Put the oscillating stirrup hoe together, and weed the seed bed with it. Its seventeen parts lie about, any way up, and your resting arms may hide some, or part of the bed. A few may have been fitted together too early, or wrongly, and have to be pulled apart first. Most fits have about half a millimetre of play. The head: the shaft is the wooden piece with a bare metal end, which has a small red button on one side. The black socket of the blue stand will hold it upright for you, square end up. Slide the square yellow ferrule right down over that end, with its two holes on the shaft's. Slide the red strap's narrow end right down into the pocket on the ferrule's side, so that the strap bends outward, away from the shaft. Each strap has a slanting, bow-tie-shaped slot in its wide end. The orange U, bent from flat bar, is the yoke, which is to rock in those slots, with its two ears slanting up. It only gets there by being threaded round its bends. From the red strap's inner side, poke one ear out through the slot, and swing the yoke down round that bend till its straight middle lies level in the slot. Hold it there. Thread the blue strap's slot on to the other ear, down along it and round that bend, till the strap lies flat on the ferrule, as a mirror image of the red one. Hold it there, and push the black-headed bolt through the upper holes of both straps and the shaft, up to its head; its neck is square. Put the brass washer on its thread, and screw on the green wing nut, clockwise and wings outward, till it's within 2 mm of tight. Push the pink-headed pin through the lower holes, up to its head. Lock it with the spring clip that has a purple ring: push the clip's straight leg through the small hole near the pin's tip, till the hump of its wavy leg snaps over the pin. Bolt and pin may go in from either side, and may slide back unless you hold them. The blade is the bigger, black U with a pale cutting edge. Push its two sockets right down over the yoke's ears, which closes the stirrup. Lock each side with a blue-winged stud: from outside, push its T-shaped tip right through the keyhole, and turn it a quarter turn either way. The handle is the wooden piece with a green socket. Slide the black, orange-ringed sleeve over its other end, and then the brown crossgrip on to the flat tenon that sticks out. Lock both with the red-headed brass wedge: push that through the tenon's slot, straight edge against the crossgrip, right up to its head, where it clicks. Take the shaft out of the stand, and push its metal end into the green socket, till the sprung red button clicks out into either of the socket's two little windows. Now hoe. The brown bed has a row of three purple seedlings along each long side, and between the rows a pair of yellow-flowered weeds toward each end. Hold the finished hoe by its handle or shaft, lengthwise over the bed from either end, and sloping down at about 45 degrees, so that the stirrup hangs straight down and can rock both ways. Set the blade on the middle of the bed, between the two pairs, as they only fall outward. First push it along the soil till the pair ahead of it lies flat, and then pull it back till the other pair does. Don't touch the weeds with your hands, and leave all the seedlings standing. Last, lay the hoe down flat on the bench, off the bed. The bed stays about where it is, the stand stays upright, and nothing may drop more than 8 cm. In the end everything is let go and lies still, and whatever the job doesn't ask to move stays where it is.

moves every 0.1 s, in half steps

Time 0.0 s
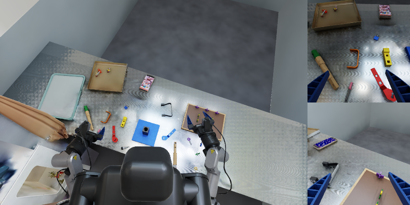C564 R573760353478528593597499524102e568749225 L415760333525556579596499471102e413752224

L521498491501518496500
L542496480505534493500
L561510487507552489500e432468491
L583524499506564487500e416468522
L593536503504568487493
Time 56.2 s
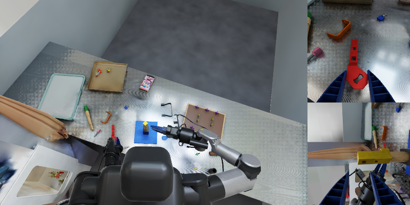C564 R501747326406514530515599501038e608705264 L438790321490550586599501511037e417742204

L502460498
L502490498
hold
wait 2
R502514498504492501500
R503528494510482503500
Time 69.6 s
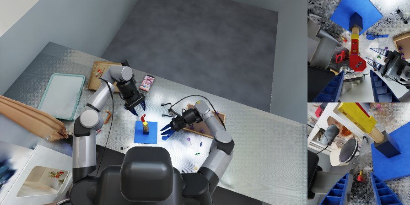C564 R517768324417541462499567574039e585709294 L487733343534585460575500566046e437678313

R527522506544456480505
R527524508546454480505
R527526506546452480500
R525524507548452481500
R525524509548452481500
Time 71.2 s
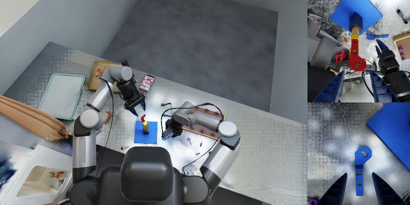C564 R532788327482597483430499572045e586687298 L487733343534585460575500566046e437678313

R498512498500500500490
R497524496500500500490
R497532492498500498494
R497528492
R495520495
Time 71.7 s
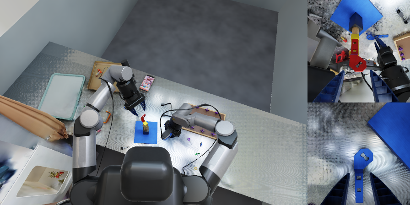C564 R531793326482597483430500572036e584689299 L487733343534585460575500566046e437678313

R497518494
R499516496
R499516494
R499516496
R497516494
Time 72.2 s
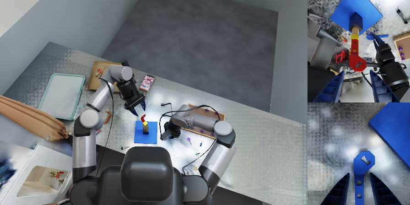C564 R531797326482597483430500572036e584691300 L487733343534585460575500566046e437678313

R499512496
R499508496
R500504498
hold
hold
hold
hold
R502502500
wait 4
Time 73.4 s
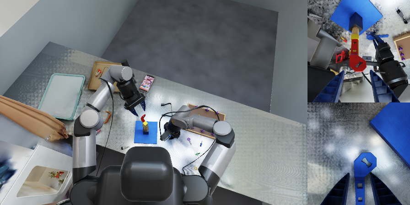C564 R531798325482597483430500572036e583692300 L487733343534585460575500566046e437678313

R500500500500500500465
R500500500500500500465
R500500500500500500480
R500500500500500500484
R500500500500500500484
R500500500500500500484
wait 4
R500488500
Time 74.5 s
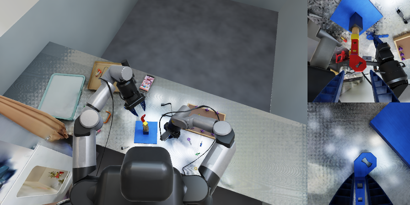C564 R531798325482597483430500572017e583692300 L487733343534585460575500566046e437678313

R500474502
R500450502
R498434502
R497456505
R497486505
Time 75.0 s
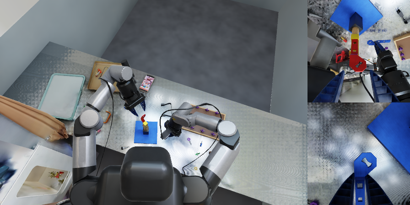C564 R531788325482597483430500572017e585686299 L487733343534585460575500566046e437678313

hold
hold
L493486507
L488472512
L464488517512508502500
L442512520523518505500
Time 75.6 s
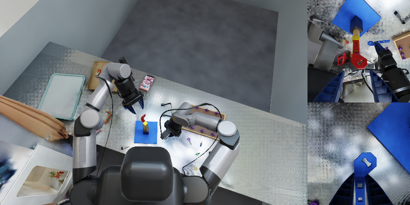C564 R531788325482597483430500572017e585686299 L482730345532588464579497562046e435676312

L422536517531526506500
L417556512535532507500
L410568506536534509500
L412572504536534509500
L413574502537534507493
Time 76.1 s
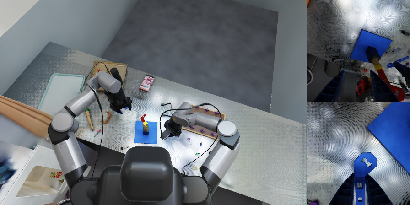C564 R531788325482597483430500572017e585686299 L461744349519598489594486532045e409674306

L415574502537534507493
L415576502536532509494
L419578501535532507500
L421582499533532507500
L419582499533532507500
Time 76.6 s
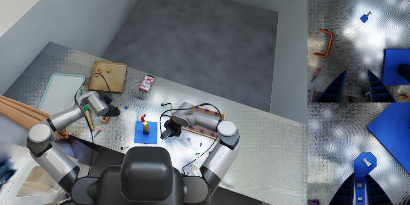C564 R531788325482597483430500572018e585686299 L441763352514597519599487496038e389677294

L423584499533532507500
L423586499531530508500
L429588498529528506500
L431590499529528506500
L451578499521520505500
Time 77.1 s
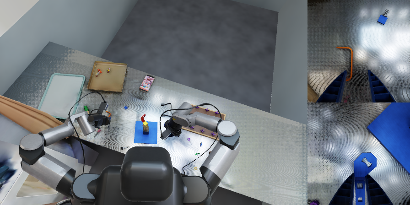C564 R531788325482597483430500572018e585686299 L423784355517588544594499466038e378684283

L466566501511510505500e490542489
L488534502504506501500e495528495
L495514497
hold
hold
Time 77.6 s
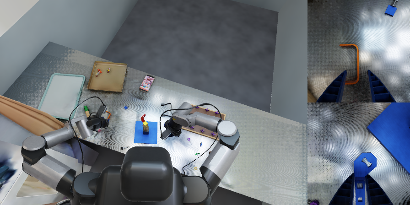C564 R531788325482597483430500572018e585686299 L420790355517587547593501463038e377689282

hold
hold
L503514508500500500482
L506526513500500500482
L508528513500500498490
L504522512
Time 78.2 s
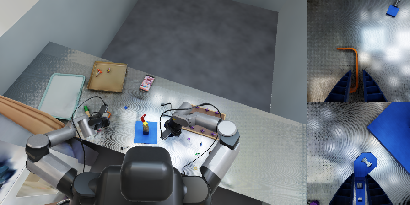C564 R531788325482597483430500572018e585686299 L422794358518586547593501463020e378692284

L501514506
L501512504
L501514504
L500512502
L500510502
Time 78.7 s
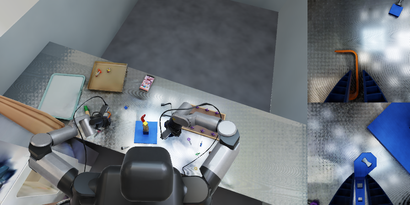C564 R531788325482597483430500572018e585686299 L422797360518586547593500463020e380694286

L501510504
L500510502
L500508500
L500508502
L500506500
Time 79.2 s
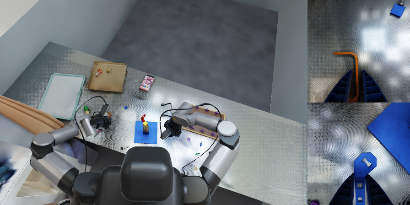C564 R531788325482597483430500572018e585686299 L423798360518586547593500463020e381695287

hold
hold
hold
hold
L500502500500500500481
L500500500500500500481
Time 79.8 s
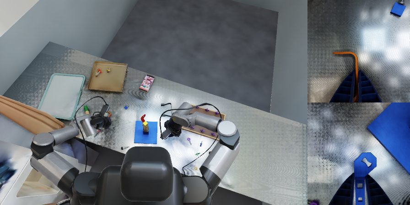C564 R531788325482597483430500572018e585686299 L423799360518586547593500463005e381695287

L500500500500500500494
hold
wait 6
L500488500
L500474500
L498450502
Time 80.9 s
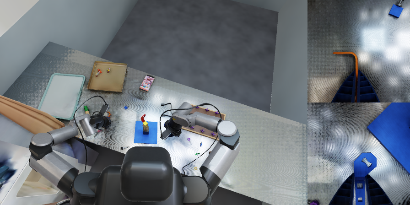C564 R531788325482597483430500572018e585686299 L422795360518587546593500463003e380694286

L501436504
L501456506
L501484504
hold
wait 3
R498474500490512503490
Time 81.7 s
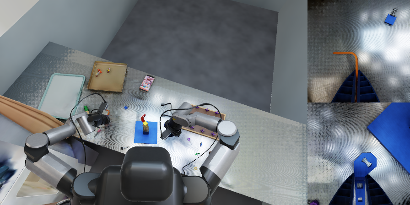C564 R530787325482596481432501573018e585686299 L422789360518586547593500463003e379689285

R496448501483524508490
R496434513476538513490
R493432511466548517490
R494436515464552517490
R493442511462552517490
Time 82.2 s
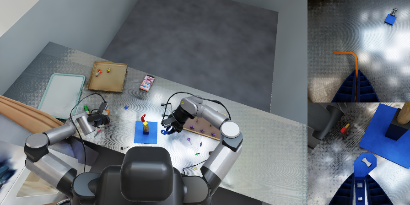C564 R527770325458584465462519591018e587685297 L422789360518587547593500463003e379689285

R493446509462552517490
R493450509462552517490
R493452509462552517490
R493452507462552517490
R491454505462552517490
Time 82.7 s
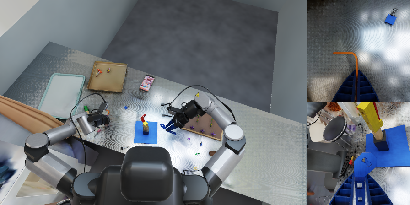C564 R523756327428561466501549587018e591688294 L422789360518587547593500463003e379689285

R489456506462550517490
R484460504462550517490
R480460503462550517490
R477474497470540514490
R473488496479528511490
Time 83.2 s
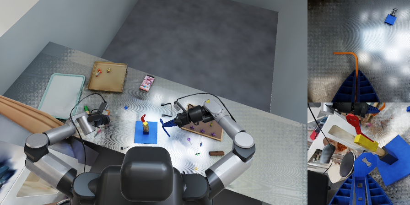C564 R517746328410540485523575562018e599688285 L422789360518586547593500463003e379689285

R483498494489514506490
R497502496
hold
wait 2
L504474516
L506448531
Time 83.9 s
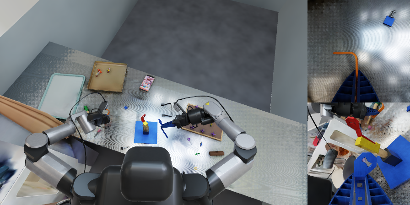C564 R516746327409538487524578558018e601688284 L423786362518587546593500463003e379687285

L519420546504502497498
L529406546506504497498
L544400540507506495498
L553404531507506495498
L565410519507508495498
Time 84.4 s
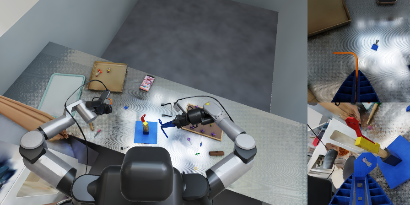C564 R516746327409538487524578558018e601688284 L433763371523584549591499459003e381680287

L574412512509510493498
L583420501511512492498e505492505
L584424494511512492498e507496507
L589432486509512493498
L591434483509512493498
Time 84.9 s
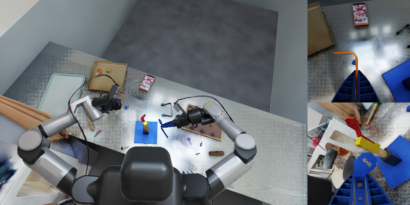C564 R516746327409538487524578558018e601688284 L454743369533578553586497450003e384676289

L596438479511514490498
L593444475511514490498
L595450469511516492498
L596452464513516492498
L599458458513514492498e524512527
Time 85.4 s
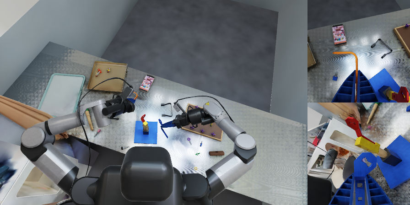C564 R516746327409538487524578558018e601688284 L478729362546569556579496439003e389674293

L599464454511514492498e528518530
L597476446511516490498
L595482442511516490498
L590498433511516490498
L585508428511516490498
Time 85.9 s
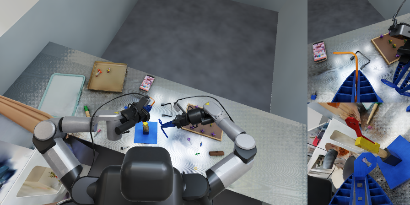C564 R516746327409538487524578558018e601688284 L503723347559558556571497429003e396679301

L557540419507512493498
L535564416505510495498
L502560453500506500498e494560501
L479538493e476536485
L481514511
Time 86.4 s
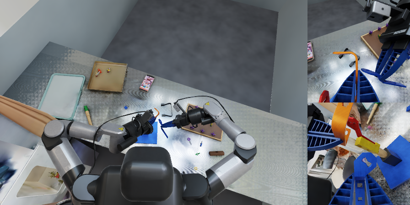C564 R516746327409538487524578558018e601688284 L506734336563555555566498425003e398690303

L494506503
hold
hold
L498500502503500495498
L495500507505502491498
L493504507503502492498
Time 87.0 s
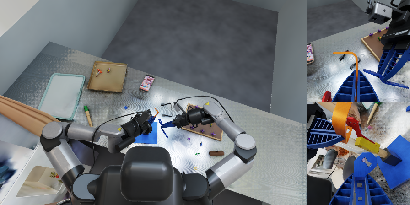C564 R516746327409538487524578558018e601688284 L506733337566551555566497425003e395692301

L491502507503500494498
L493502507503500494498
L496502503
hold
hold
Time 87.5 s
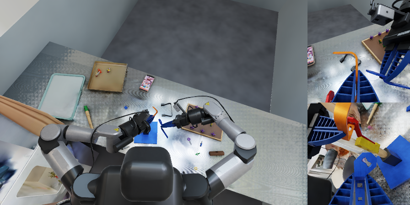C564 R516746327409538487524578558018e601688284 L504734338568548556565496424003e392694299

hold
L497500505
L495500507
L495502507
L497502505
L495502505
